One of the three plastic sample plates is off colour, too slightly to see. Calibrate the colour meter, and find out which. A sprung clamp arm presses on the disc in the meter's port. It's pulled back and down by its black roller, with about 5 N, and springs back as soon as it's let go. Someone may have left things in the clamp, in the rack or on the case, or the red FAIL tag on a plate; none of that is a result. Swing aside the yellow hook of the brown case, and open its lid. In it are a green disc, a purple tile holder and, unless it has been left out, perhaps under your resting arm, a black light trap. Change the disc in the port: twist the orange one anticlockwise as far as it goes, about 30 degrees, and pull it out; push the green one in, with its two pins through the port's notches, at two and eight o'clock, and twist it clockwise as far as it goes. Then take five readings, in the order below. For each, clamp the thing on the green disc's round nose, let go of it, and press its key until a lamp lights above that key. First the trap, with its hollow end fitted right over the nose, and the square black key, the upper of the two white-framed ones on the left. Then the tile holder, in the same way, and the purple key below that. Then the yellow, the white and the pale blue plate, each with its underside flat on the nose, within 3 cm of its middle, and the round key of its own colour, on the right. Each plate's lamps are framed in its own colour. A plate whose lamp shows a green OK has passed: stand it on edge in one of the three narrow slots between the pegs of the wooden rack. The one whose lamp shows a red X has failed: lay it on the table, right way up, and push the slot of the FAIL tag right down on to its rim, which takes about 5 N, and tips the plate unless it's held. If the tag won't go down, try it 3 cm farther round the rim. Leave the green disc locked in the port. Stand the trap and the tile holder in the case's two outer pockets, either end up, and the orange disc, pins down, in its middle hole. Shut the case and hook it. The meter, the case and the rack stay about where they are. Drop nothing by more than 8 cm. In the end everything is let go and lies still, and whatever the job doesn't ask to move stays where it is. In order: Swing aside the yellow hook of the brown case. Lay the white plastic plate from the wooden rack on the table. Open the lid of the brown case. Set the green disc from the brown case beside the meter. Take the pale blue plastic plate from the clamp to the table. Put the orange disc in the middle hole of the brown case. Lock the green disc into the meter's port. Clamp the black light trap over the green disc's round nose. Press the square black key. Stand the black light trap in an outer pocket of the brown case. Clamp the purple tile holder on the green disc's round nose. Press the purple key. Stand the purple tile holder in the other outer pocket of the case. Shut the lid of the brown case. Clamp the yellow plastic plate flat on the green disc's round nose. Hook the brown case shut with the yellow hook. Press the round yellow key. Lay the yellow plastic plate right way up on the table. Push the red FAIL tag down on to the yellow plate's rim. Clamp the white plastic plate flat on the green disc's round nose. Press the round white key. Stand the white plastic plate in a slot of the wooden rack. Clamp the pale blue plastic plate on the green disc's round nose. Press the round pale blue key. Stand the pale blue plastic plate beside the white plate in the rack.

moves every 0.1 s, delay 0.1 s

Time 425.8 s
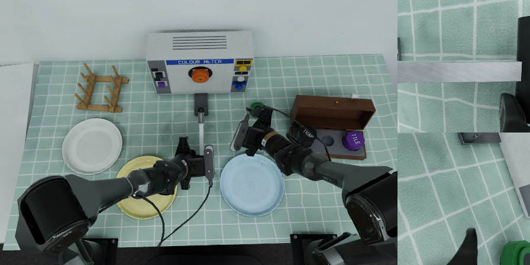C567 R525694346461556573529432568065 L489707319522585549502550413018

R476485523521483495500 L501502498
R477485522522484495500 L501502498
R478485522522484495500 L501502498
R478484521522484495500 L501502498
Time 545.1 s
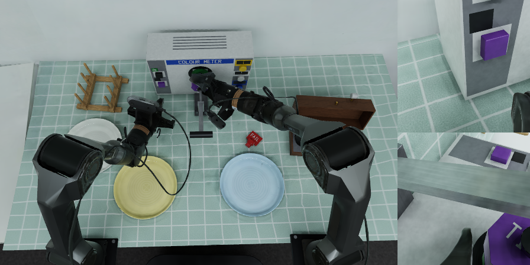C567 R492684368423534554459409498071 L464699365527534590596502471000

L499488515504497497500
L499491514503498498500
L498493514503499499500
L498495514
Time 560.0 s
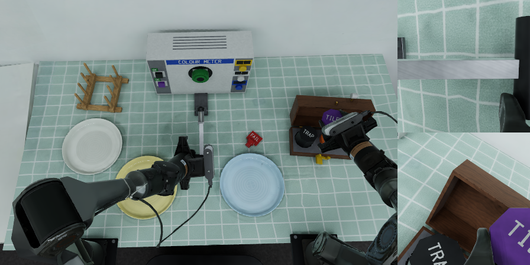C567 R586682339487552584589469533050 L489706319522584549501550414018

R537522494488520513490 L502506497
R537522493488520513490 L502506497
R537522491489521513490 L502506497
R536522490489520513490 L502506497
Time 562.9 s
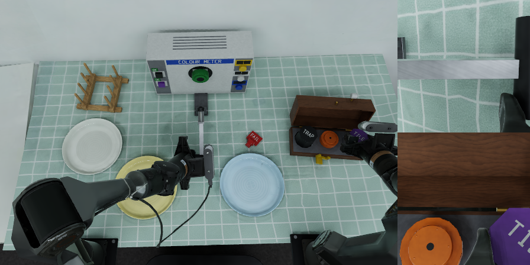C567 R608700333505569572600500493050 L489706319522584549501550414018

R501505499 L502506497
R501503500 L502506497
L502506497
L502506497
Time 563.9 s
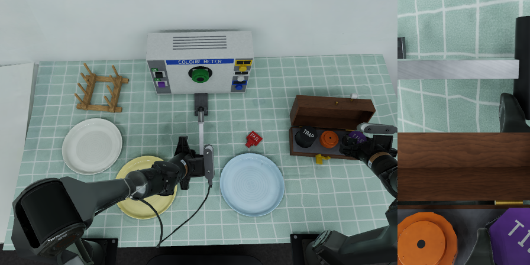C567 R609704332506570571600501491050 L489706319522584549501550414018

R498504503 L502506497
R498503504 L502506497
R498503504502499501490 L502506497
R499503503504499500490 L502506497
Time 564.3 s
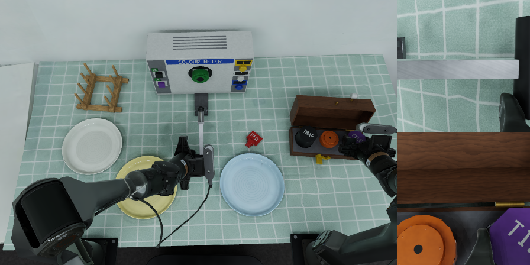C567 R609704334506569572600501490050 L489706319522584549501550414018

R499504501511499499490 L502506497
R499504498517500499490 L502506497
R499504498513500499490 L502506497
R499503499507500499490 L502506497
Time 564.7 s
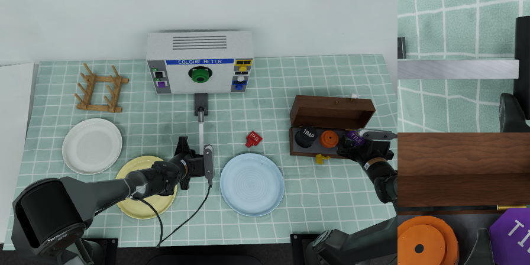C567 R609705334507557582600501491050 L489706319522584549501550414018

R499503499 L502506497
R499502499 L502506497
R499502499 L502506497
R499503499 L502506497
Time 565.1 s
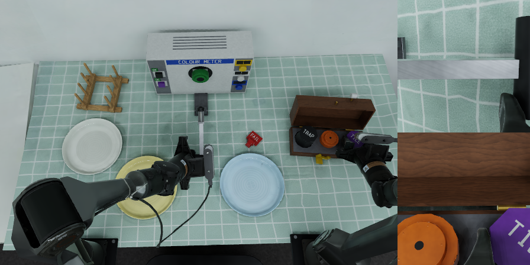C567 R609705334507556583600501491050 L489706319522584549501550414018

R499503499 L502506497
R498503499 L502506497
R499503499 L503506497
R499503499 L502506497
R498502500 L502506497
R499502499 L502506497
R499503499 L502506497
R498503499 L502506497
R499503499 L502506497
R499503499 L502506497
R499503499 L502506497
R498503499 L502506497
R499503499 L503506497
R499502499499500501514 L502494499499501499490
R499502499499500501513 L502483502501501499490
R499503499499500501510 L502471507503501500490
R499502500 L502463510504500500490
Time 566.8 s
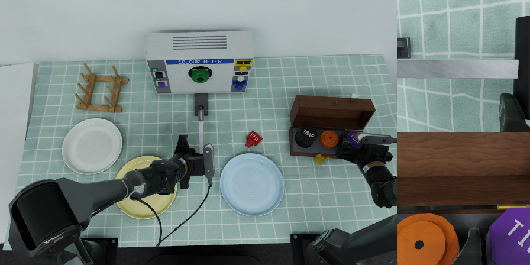C567 R609705334507556583600501491061 L489701320522584550501551414018

R498490489 L502460515505501500490
R497479478 L502460519505501500490
R508467487499504496475 L502463522505501499490
R518462501498508492475 L502466524505501499490
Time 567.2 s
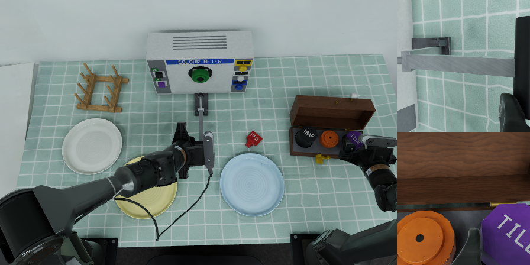C567 R609700330508556583600501491049 L489687326522580556501557418018

R529465512496512489487 L502475520504501499490
R538469517495516488500 L503483516
R532475517495514490500 L502491510501500500490
R532476514493514491500 L502494507
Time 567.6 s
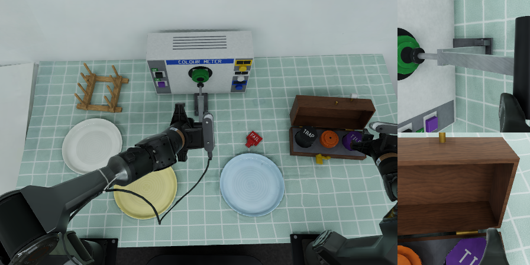C567 R619691335526558577597488477037 L489678335523576561501562422018

R534474511490513489500 L502496506500500500490
R528478507492511491500 L502498503
R523474509489509493500 L502501499
R519470513485509495500 L502501499
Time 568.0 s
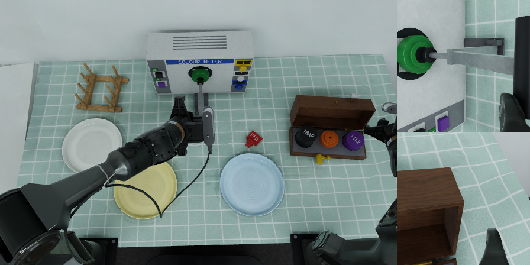C567 R629685339540563567591476467037 L489677337522576561501563422018

R502471519484504502500 L502501499499500500522
R481479520483499509500 L502501499499500500522
R474492515487496511500 L502501499499500500517
R468498512487494512500 L502501499
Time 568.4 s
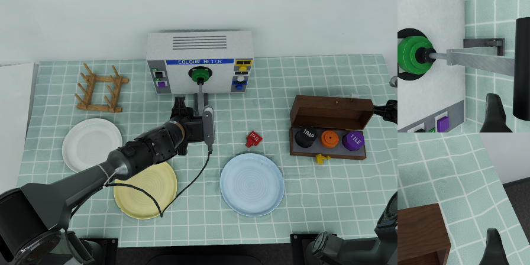C567 R627677346539574555592475469037 L489677337523576561501562422039

R464500511486492513500
R471499508489493510500
R468500509489492511500 L496490489499499500500
R465500511488491513500 L490480480498498499500
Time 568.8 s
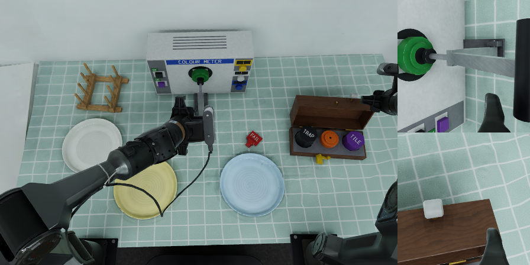C567 R618677349525585547596483478037 L489677336522576561501562421039

R462500517487489516500 L480483478494492495486
R459501521487488518500 L472491480491487492486
R471500514491491512500 L477501486491490494494
R483505508495495506500 L476506487490488494500
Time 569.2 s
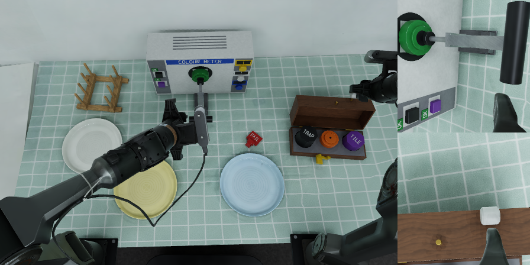C567 R606678356505593537600499490037 L483672330522579558513556418026

R493510504498498502500 L474507485489485492500
R498507503 L470509483487482491500
R499503502 L469510482486481490500
L469512481486481489500
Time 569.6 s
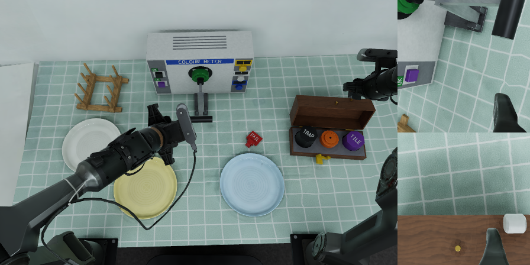C567 R605680356503594535600501491037 L475674326519584552532544416026

R498498501 L471513481486481489500
R498499500 L472514481486480489500
L473514481486480490500
R498499500 L473514480487480490500
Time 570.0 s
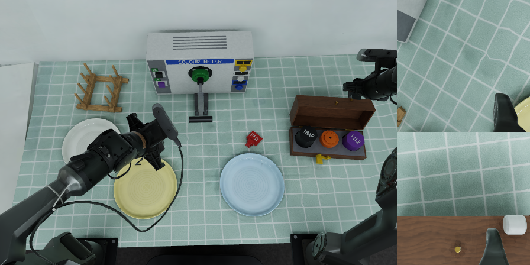C567 R605680357503594535600500491037 L466678321519588543554527421026

R498499500 L474514480487480490500
R498499500 L474513479487480490500
L475513479487480489500
L476513478487480490500
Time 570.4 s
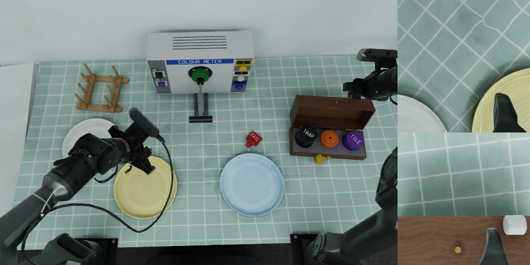C567 R605680357503594535600500491037 L457682316519592535574510433026

L476513478488480490500
L477512477488480490500
L478512477488480490500
L479513476488481490500
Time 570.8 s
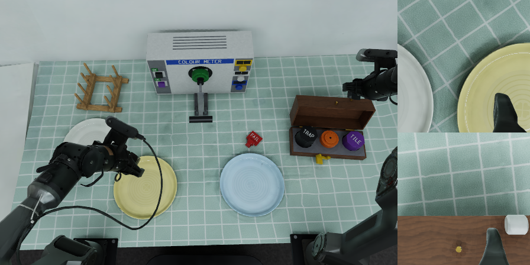C567 R605681357503594535600500492037 L449685310522593528588494453026

L480513476488481490500
L481513476488481491500
L483513476488481491500
L483514475488481491500
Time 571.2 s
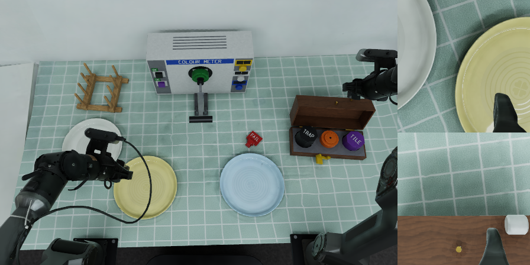C567 R605681357503594535600500492037 L442689303525594522595480476026

L484514475489480490500
L484514475489480491500
L485513475489481491500
L487513474489481491500
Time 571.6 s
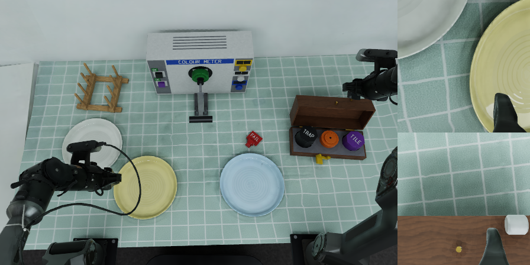C567 R605681357503594535600500492037 L435693297529594518595470503026

L489513474489481491500
L494509481493488493500
L497508482494489493500
L497507483494489494500
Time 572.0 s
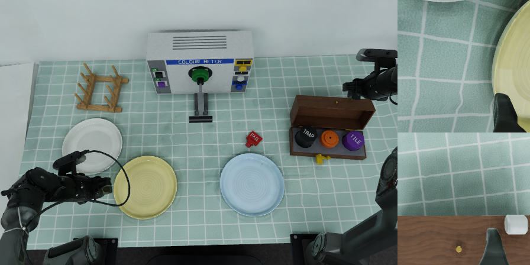C567 R605680357503594535600500492037 L431696291533593515591464523026

L498507482493488493500
L501505487495492495500
L505506492498497496500
L507508495
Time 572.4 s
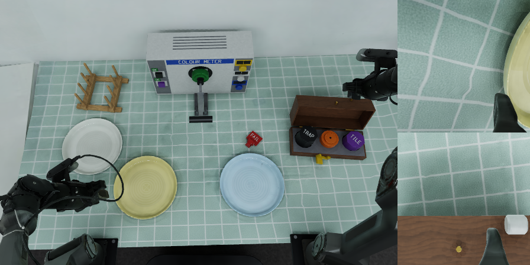C567 R605680357503594535600500492037 L430698287535593514586462535026

L507509497
L506510499
L505511500
L506511499
